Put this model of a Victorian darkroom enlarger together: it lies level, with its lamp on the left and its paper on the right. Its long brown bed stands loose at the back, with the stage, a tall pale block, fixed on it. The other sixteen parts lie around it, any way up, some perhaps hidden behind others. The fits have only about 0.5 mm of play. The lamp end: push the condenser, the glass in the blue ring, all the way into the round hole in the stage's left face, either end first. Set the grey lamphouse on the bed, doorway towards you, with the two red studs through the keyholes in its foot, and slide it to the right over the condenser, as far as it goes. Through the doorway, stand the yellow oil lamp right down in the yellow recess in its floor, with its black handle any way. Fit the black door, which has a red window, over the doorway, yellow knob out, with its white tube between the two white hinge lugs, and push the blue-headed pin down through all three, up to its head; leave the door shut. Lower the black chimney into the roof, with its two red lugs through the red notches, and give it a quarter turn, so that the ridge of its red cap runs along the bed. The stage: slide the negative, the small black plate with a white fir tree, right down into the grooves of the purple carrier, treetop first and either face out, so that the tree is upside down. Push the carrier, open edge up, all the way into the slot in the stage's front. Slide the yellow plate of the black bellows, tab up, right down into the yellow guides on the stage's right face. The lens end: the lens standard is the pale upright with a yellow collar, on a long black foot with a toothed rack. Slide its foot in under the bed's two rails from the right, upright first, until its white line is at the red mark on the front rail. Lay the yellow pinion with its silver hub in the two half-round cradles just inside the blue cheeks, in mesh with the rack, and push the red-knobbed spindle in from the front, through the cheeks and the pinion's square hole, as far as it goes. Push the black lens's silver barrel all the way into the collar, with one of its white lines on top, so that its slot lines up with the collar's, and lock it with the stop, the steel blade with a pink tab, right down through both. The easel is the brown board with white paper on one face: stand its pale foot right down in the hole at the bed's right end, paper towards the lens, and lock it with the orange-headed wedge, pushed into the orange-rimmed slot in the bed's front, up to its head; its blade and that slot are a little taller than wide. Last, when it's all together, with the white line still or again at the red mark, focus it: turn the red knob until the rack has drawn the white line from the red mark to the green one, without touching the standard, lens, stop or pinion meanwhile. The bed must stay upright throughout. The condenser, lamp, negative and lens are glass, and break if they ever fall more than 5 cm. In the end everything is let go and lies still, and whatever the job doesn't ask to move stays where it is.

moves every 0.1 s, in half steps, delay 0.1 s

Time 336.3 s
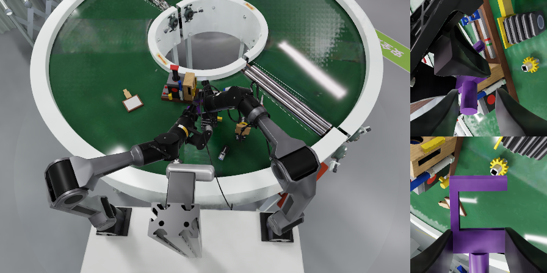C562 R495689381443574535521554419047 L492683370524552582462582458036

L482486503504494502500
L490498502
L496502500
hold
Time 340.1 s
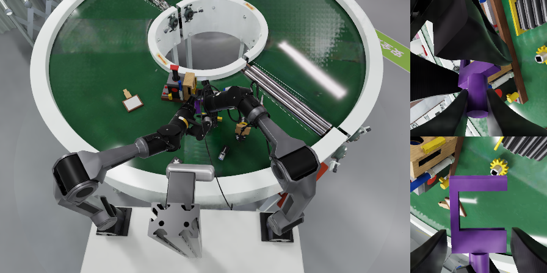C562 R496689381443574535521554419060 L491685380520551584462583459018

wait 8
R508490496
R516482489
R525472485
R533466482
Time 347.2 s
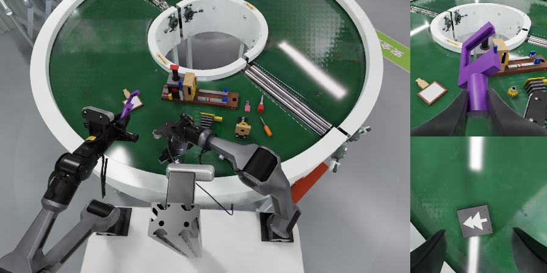C562 R476717345482598507571508570061 L441662355528537588595499470018

R505508488507478486500
R505508488507478488500
R507510488505482488500
R510510490506486490500
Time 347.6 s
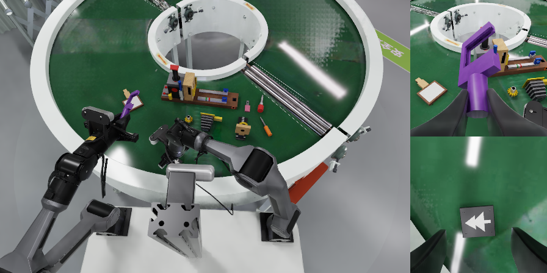C562 R475719344485599508562503578061 L441662355528537588595498470018

R510512490504490490500
R510508492504492492500
R512504493502496494500
R512500495502496494500
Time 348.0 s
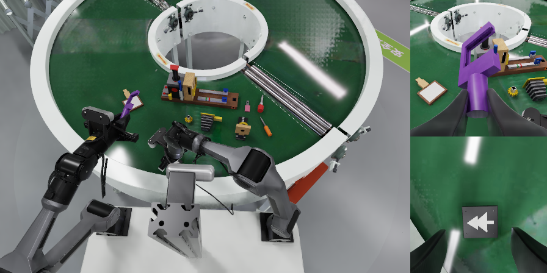C562 R474721343487599508559501581061 L441662355528537588595498470018

R512500497504498494500
R512500497504498494500
R512498497502498494500
R510498496
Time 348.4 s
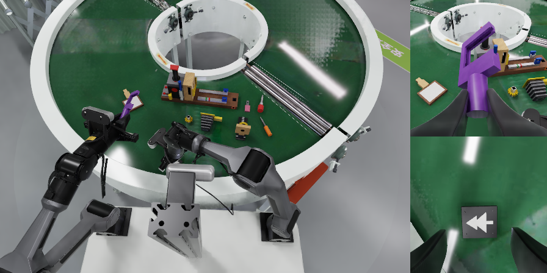C562 R474721343488599509558500582061 L441662355528537588595498470018

R510500496
R508498496
R506498498
R502496498
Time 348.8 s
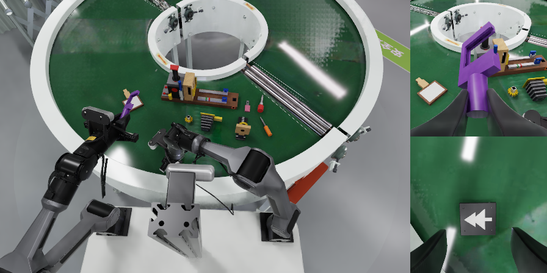C562 R476722343490599509557499582061 L441662355528537588595498470018

hold
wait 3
R498514502
R494528502
R492542504
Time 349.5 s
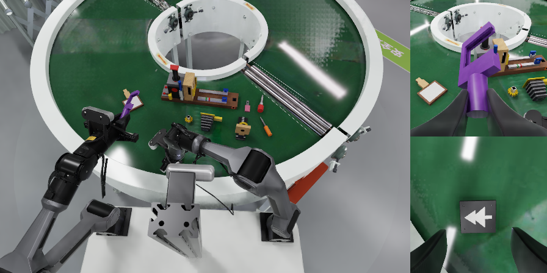C562 R476721342490599509558499582061 L441662355528537588595498470018

R488554507500498502500
R490544504
R492538504
R492532504
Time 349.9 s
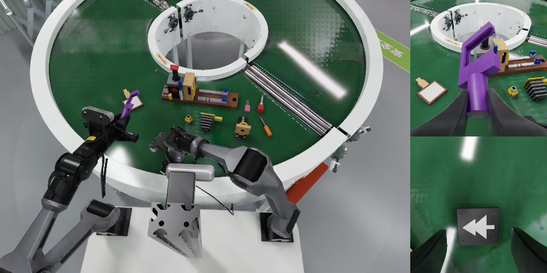C562 R475727343490599509558499582061 L441662355528537588595498470018

R492526502
R494518502
R494512500
R494510500
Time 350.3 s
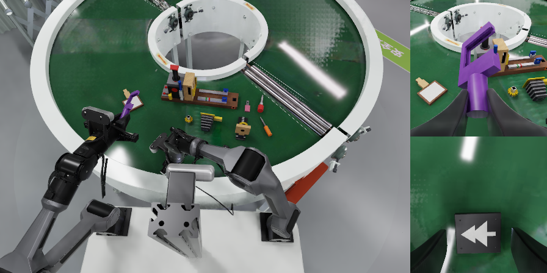C562 R475730343490599509558499582061 L441662355528537588595498470018

R494510500
R494510500
R496508500
R498504500
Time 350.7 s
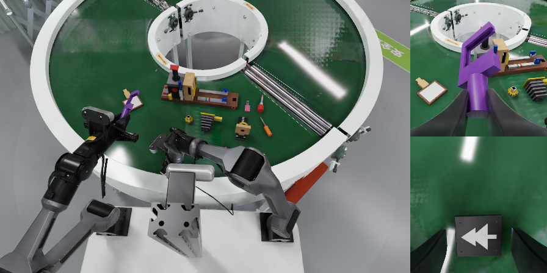C562 R475731343490599509557499582061 L441662355528537588595498470018

R498502500500500502460
R500500500500500502460
R500500500500502500460
R500500500500502500460
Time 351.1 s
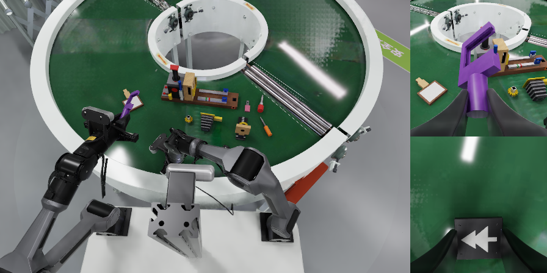C562 R474731343489599509557499582040 L441662355528537588595498470018

R500500500500502500460
R500500500500502500460
R500488500
R500478500
R502466500
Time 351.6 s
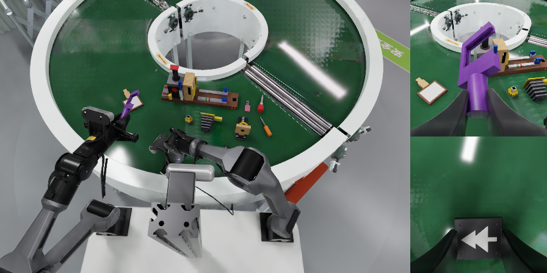C562 R474731343489599509557499582040 L441662355528537588595498470018

R500454500
R498458502
R498470502
R500482502
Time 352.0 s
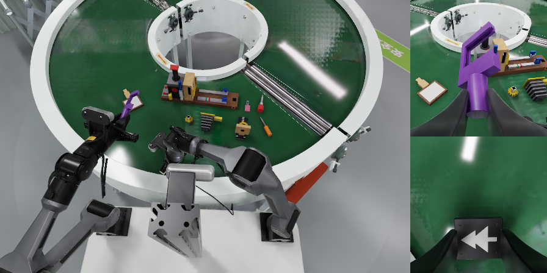C562 R474727343490599509557499582040 L441662355528537588595498470018

R500486502
R500486502
R500486502
R500488502
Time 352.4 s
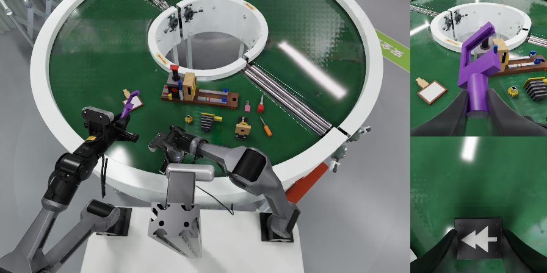C562 R474727343490599509557499582040 L441662355528537588595498470018

R500490502
R500496502
hold
hold
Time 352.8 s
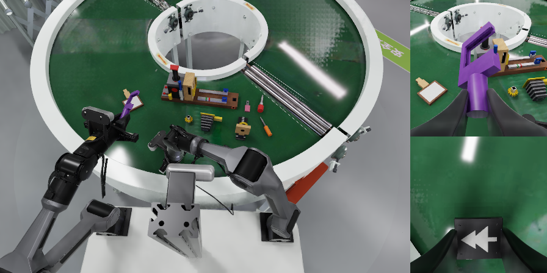C562 R474725343489599509557499582041 L441662355528537588595498470018

hold
R502494508502498502490
R503488514504498502490
R503484520508496504490
R503482520510494504490
R501480526514490505490
R501482530518488505490
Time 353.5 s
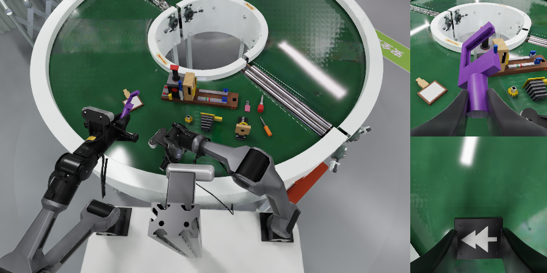C562 R475722345487599512557498582041 L441662355528537588595498470018

R506484534520486507490
R506484536522486507490
R508482538524486507490
R506480540526486507490
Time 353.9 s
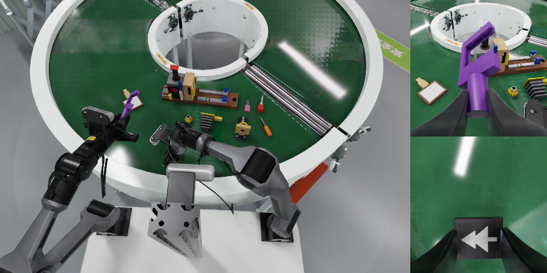C562 R476719350483597520553492584041 L441662355528537588595498470018

R508480542528484507490
R508478544528484507490
R508478542528482507490
R506478542528482509490
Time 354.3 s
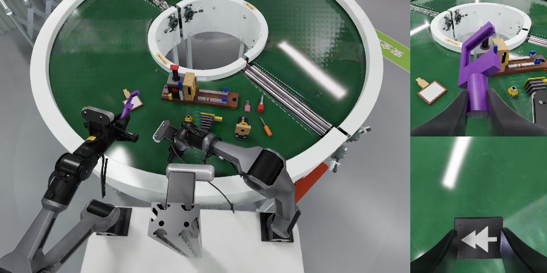C562 R478716355478593530548484586041 L441662355528537588595498470018

R506476542528482507490
R506476542528482507490
R506476540530482507490
R506476538530480507490
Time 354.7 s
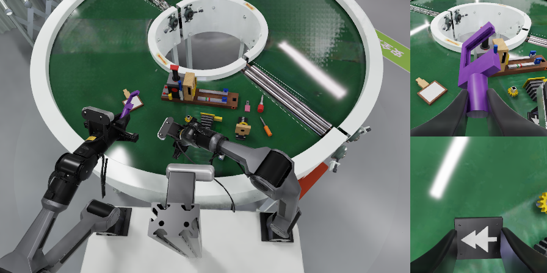C562 R480712360473588539543475587041 L441662355528537588595498470018

R504474536530480507490
R504474536530480507490
R504472534530480507490
R504472534530480505490
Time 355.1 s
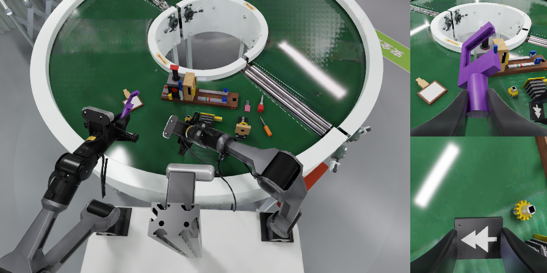C562 R483709365468582547536465586041 L441662355528537588595498470018

R503472530530480505490
R501472528530478505490
R501472526530478505490
R499470524530478505490
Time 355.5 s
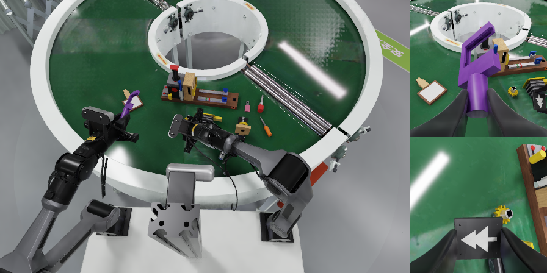C562 R486705369463575554530454584041 L441662355528537588595498470018

R499470522530478505490
R497470520530478505490
R497470518530478505490
R497470516530478505490
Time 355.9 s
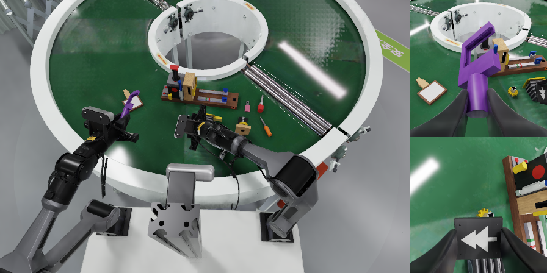C562 R489701371458568560523444580041 L441662355528537588595498470018

R497470512530478505490
R494470510530476505490
R492470508528476505490 L503502516502498498490
R492470504528476505490 L504506532504494494490
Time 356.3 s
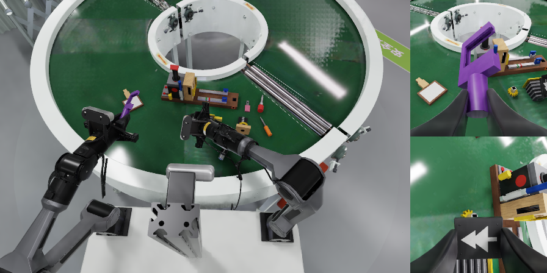C562 R492698373453561564516434574041 L441662355528537589596498471018

R490470502528476505490 L510524552505492486490
R490472500526476505490 L519542561505494480490
R486478501520480507490 L520536547503496484490
R486482499518482507490 L528540537501502482490
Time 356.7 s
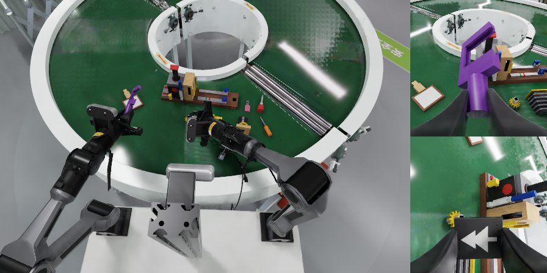C562 R494694374448553566508426566041 L442666363527533590596492474018

R486482497516482507490 L538548532499506480490
R486480495518482507490 L545556530499510478490
R486480495520482505490 L553560519495514474490
R486478493520480505490 L558558507491518470490
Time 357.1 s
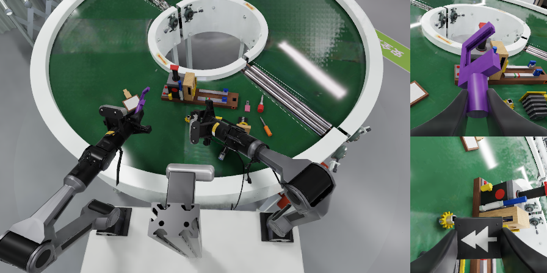C562 R495692374444549567504421561041 L448677369532533589595482473018

R486480495518482507490 L554548499491518474490
R486478493518482509490 L558546489487522475490
R485478489520480507490 L557550485485522473490
R484482491516482507490 L543536486487516477490
